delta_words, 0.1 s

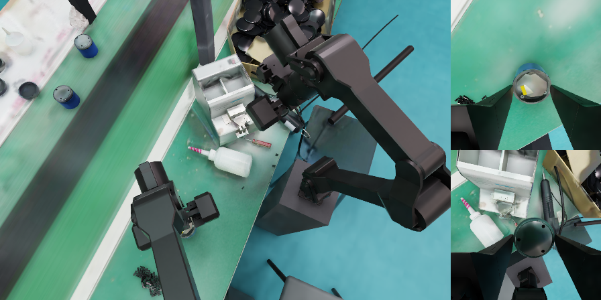R 120 594 309, -14 97 20, 81 0 58, 54. L -108 723 52, 2 100 -2, 92 -1 40, 50. Camera 783, 0 95 32, 100 0 0

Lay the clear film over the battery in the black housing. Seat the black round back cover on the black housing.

R left 38 down 19 near 46 ccw 17 close 5 L left 3 up 28 near 19 tipaway 4 ccw 2 tipleft 3 open 12
